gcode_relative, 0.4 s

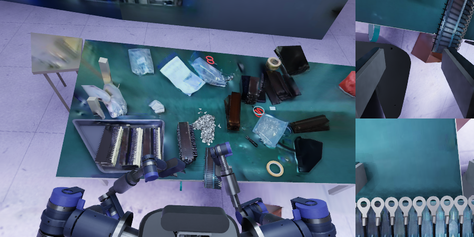R 392 -261 17, -3 -39 -92, -100 7 0, 86. L 331 27 158, 12 -48 -87, 21 -84 50, 47. Camera -99 46 1339, 56 1 -83, 4 -100 2

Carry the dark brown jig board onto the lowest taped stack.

T1 G91 G1 X-1.9 Y2.0 Z7.8 A0.1 B0.1 C-0.1 S85.9
T2 G91 G1 X-2.9 Y-4.0 Z-0.4 A-0.5 B-0.1 C0.0 S40.0
